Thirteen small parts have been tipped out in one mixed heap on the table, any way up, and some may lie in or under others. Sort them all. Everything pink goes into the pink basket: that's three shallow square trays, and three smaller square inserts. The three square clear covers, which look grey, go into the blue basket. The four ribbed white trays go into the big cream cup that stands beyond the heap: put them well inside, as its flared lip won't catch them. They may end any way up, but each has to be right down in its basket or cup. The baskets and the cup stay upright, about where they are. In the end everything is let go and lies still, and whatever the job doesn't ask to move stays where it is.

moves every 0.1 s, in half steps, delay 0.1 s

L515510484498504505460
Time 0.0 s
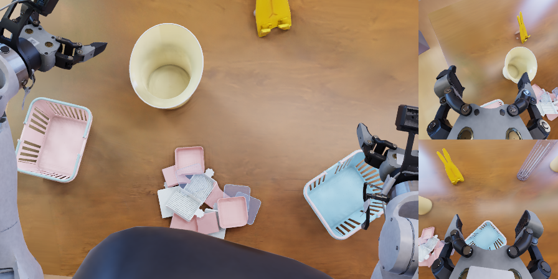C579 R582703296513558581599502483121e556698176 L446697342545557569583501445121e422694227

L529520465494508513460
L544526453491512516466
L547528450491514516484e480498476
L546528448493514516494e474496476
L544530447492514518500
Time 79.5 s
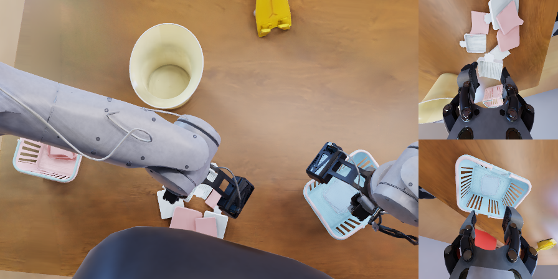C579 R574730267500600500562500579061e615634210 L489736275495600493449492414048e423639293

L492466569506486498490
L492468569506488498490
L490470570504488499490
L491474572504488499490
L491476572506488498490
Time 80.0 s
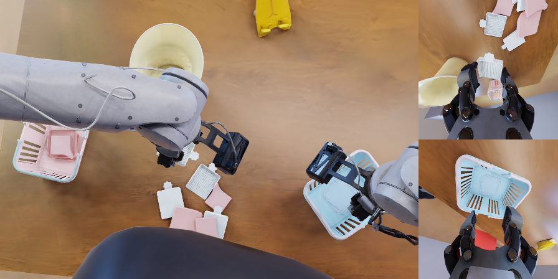C579 R574730267500600500562500579061e615634210 L486728292497600495458495409048e417633293

L491480572504488499490
L492484574504488499490
L490488575506486498490
L489492573504486499490
L489496573504488499490
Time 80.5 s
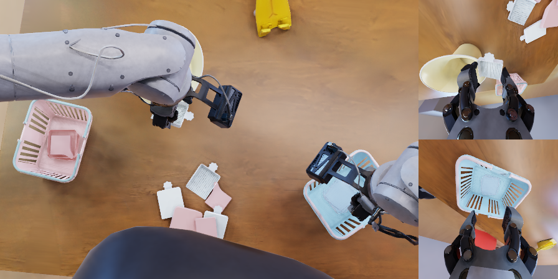C579 R574730267500600500562500579061e615634210 L484725309498600498468498405048e416631293

L492498574504488499490
L492510569504488499490
L492522567504488499490
L491544549502494499490
L494558534e523544498
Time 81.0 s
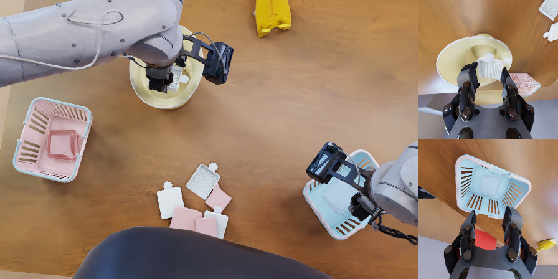C579 R574730267500600500562500579061e615634210 L481728327500600501477501403048e418632293

L495568515e524550495
L501570504
L501544497
L499538496
L498540501
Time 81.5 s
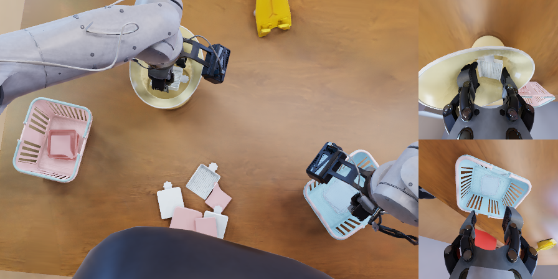C579 R574730267500600500562500579061e615634210 L481741330500600501478501403048e423641292

L497544497
L497530499
L499524498
L500522500
L497522499
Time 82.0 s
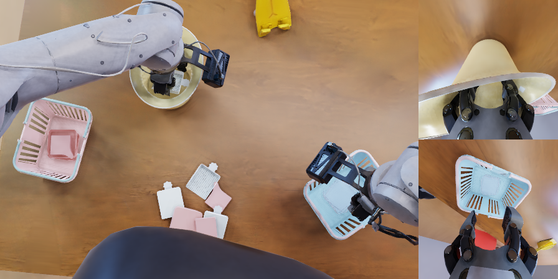C579 R574730267500600500562500579061e615634210 L481749330500600501478501403048e426645291

L497518499
L497516499
L499516498
L499516498
L499512498
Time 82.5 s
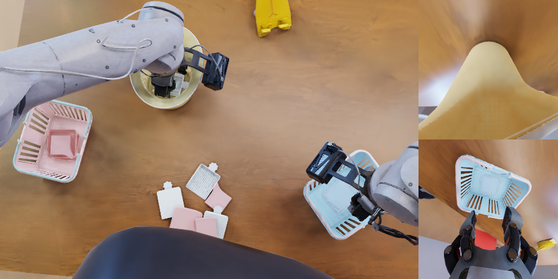C579 R574730267500600500562500579061e615634210 L481753330500600501478501402048e427647291

L498506501501500502514
L498502501501500502509
L500502500500500500506
hold
hold
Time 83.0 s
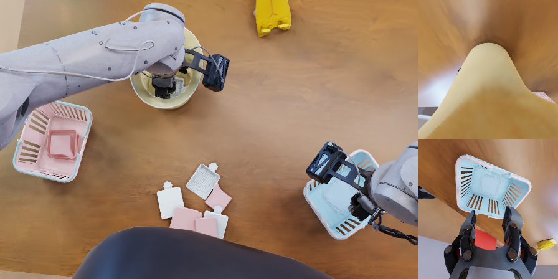C579 R574730267500600500562500579061e615634210 L481754330500600501478501402057e428647291

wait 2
L500480500
L500462500
L503426503
L504402500
L511394485
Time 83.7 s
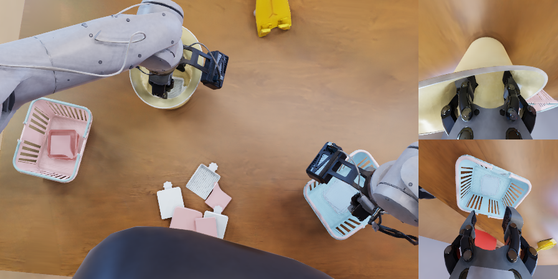C579 R574730267500600500562500579061e615634210 L480745329499600501478500402057e424643292

L516396468502498499500
L520424452504496499500
L522448445505494496500e471488496
L513476461e483498496
L514486458499498498500
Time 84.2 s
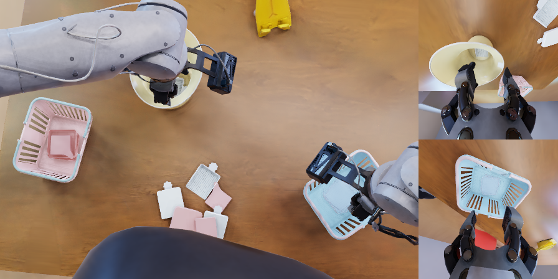C579 R574730267500600500562500579061e615634210 L483726319499600503482503402057e416634292

L515488445502494499500
L520492428504496499500
L520496428504494499500
L519504426502494499500
L519506426503496501500
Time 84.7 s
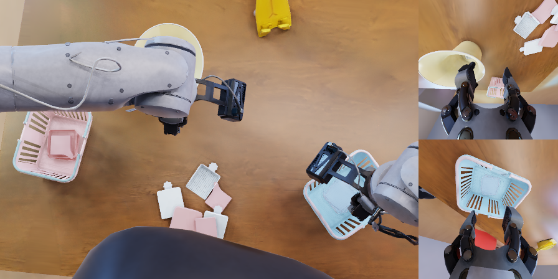C579 R574730267500600500562500579061e615634210 L488724305500600506489506401057e415635292

L519510426501496502500
L520512428502496499500e524500506
L518516429502494499500e526498505
L516516430502496499500
L518520431502496499500
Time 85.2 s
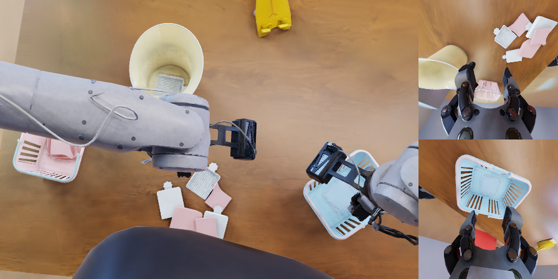C579 R574730267500600500562500579061e615634210 L492728287499600509496509400057e420637293

L518524429502494499500
L516526430502494499500
L514528430503496501500e548514501
L514530430501496502500e553512499
L515528434503496501500
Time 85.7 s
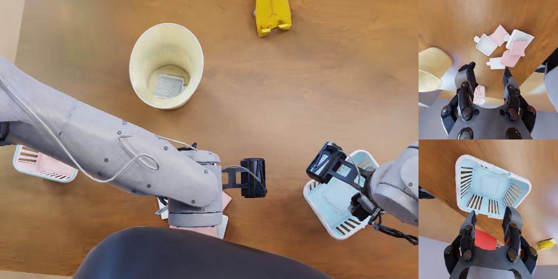C579 R574730267500600500562500579061e615634210 L497734270499599512503512401057e429643292

L510518460
L507516463500498500500
L510518464
L510518458500498500500e536508495
L506510476e527496498
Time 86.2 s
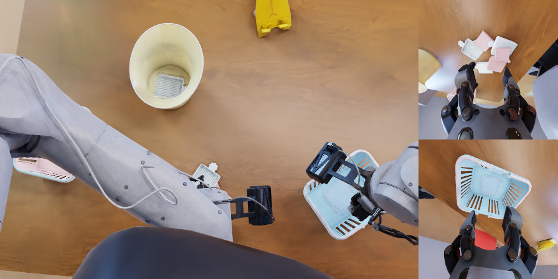C579 R574730267500600500562500579061e615634210 L500739259498599513506513401057e438647291

L505508485502498499500
L505508485
L505510479
L504508483500498500500
L504506488
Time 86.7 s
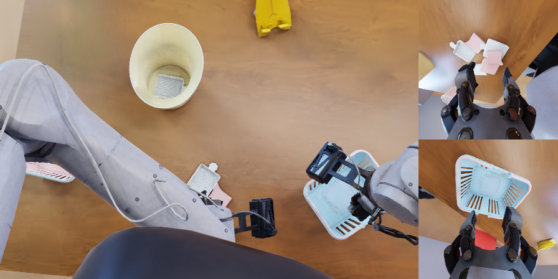C579 R574730267500600500562500579061e615634210 L501741254498599514508514401057e443648290

L504506488
L502506489503498501500e518500497
L501506487e518500497
L503504492
hold
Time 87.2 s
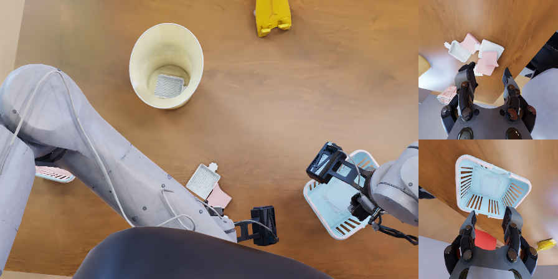C579 R574730267500600500562500579061e615634210 L501743251498599515509515402057e446650289

hold
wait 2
L500518504
L500536506
L498544505
L497544503
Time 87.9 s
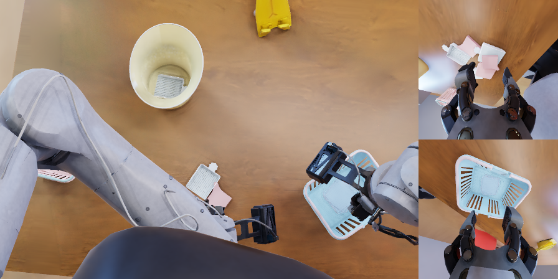C579 R574730267500600500562500579061e615634210 L502748252498599515510515402057e446652288

L497536503
L497526503
L501516502
L500512500e493518492
L500506500500500500464e491516493
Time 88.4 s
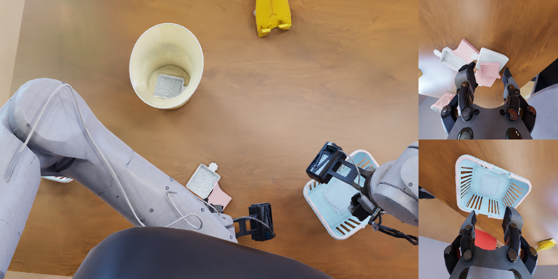C579 R574730267500600500562500579061e615634210 L502755253498599515509515402057e446656286

L499502498500498500464
L502498499500500500477
L500498500500500500484
L501498502500500500484
L503498501500500500484
L502482499
L500468500
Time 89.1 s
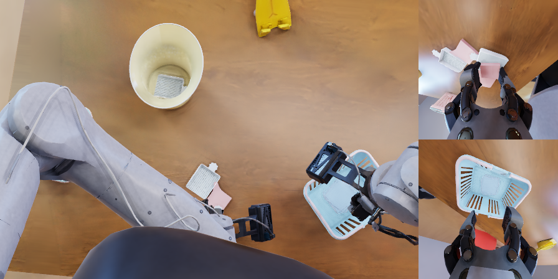C579 R574730267500600500562500579061e615634210 L501755252497599515510515402038e445657285

L503442501
L501424504
L505440502
L503464503
L498484501
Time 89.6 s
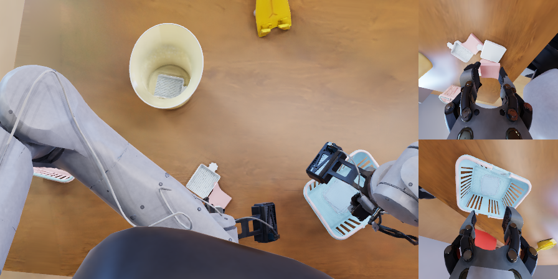C579 R574730267500600500562500579061e615634210 L502742252497599515510515402038e445650289

L501494502
hold
hold
L475494514
L453490529497502499490
L441490536
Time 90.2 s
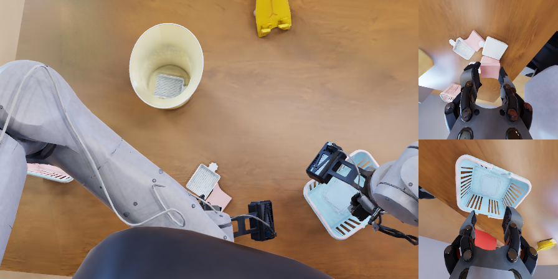C579 R574730267500600500562500579061e615634210 L499740254498599514509515401038e441648290

L437490537498502501490
L436490535496504501490
L437490537
L437488537497500499490
L437488537496502500490
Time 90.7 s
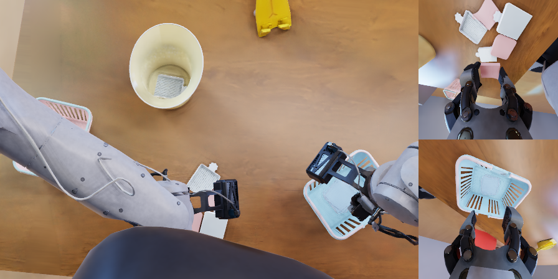C579 R574730267500600500562500579061e615634210 L483737263498599512507512401038e422641292

L435490538
L437490537498500501490
L436488535496502501490
L437488537
L437488537497500499490
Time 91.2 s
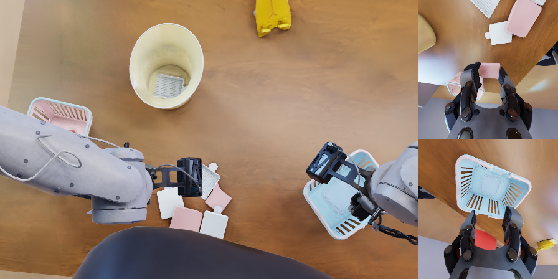C579 R574730267500600500562500579061e615634210 L467734272498600508504508400038e403633288

L436488535
L435488538498500501490
L439490536498502501490e435486452
L438490539497500499490e437490447
L437490537497500499490
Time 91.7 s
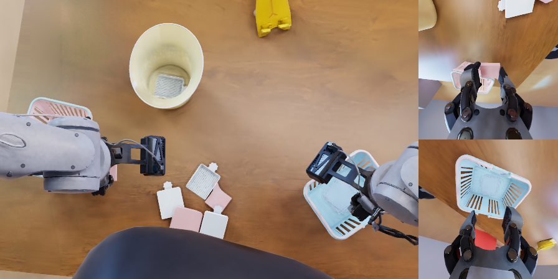C579 R574730267500600500562500579061e615634210 L452731281499600505501505400038e386626278

L437490541498500501490
L438490539
L438498539498500501490
L437506537
L441524536497498499490
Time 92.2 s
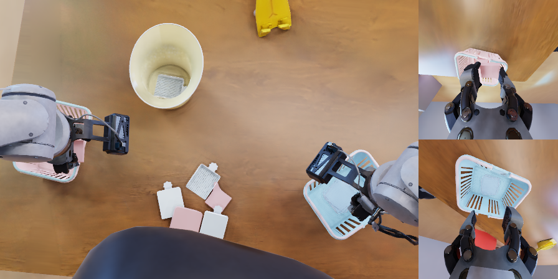C579 R574730267500600500562500579061e615634210 L436730290499600503499503400038e375624267

L448538531496500500490
L465528515
L479532506
L487538505
L484540502
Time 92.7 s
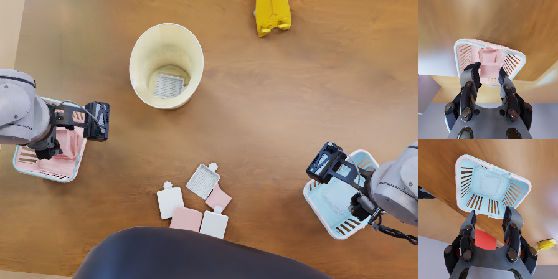C579 R574730267500600500561500579061e615634210 L428737296500600501499501400038e374625265

L490528502e503516503
L493524498e503516501
L497522499
L497520499
L498518501
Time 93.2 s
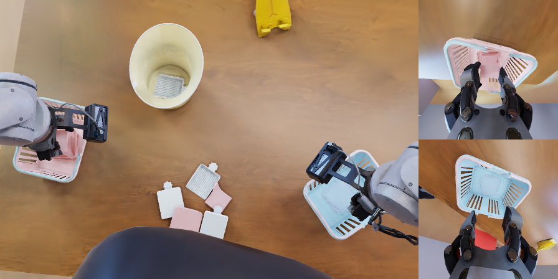C579 R574730267500600500561500579061e615634210 L426744297500600501499501400038e375627267

L497518499
L497516497
L497516497
L497514499
L497508499500500500514
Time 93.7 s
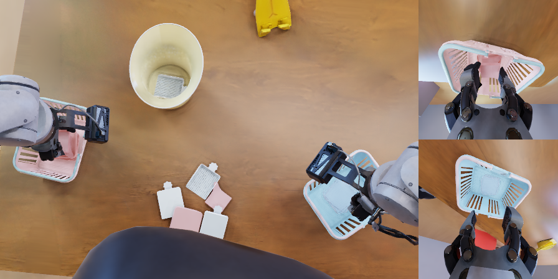C579 R574730267500600500561500579061e615634210 L426747297500600501499501400038e377629269

L497502499500500500509
L499502496501498502506
hold
L500502496
hold
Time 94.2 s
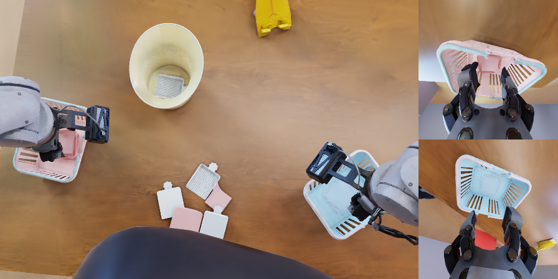C579 R574730267500600500561500579061e615634210 L425748297499600501500501400046e377629269

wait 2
L499482498
L499464498
L514438497
L526420494
L541430484503504497500
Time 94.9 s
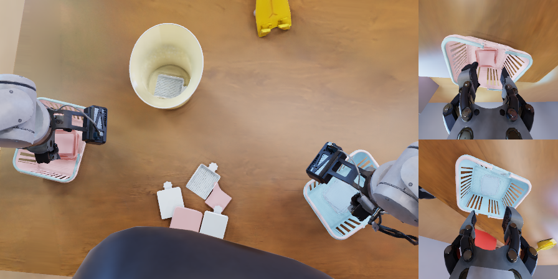C579 R574730267500600500561500579061e615634210 L426739295498600500500500400046e375627266

L549450477505506496500
L556476468504506499527
L558492467504506499527
L560504462504508499517
L556510461502508499500
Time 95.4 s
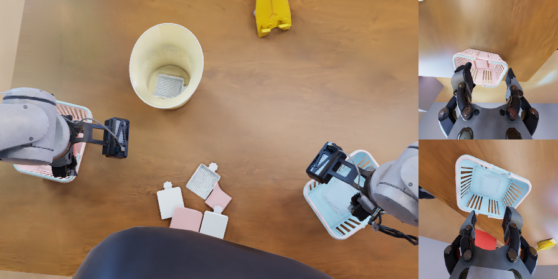C579 R574730267500600500561500579061e615634210 L439731288499600504496504400071e376626267

L555514460502510499500e529530532
L555516460502508499500e533534530
L559518458501506497500
L558516461502508499500
L556516461502508499500
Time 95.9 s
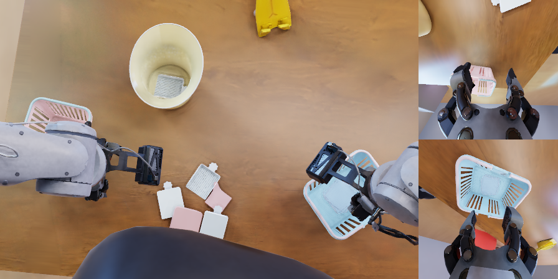C579 R574730267500600500561500579061e615634210 L453735279500600506490506401073e385632276

L558516463502508499500
L556516461502508499500
L557516463504508499500
L557516463504508499500
L557516463504508499500
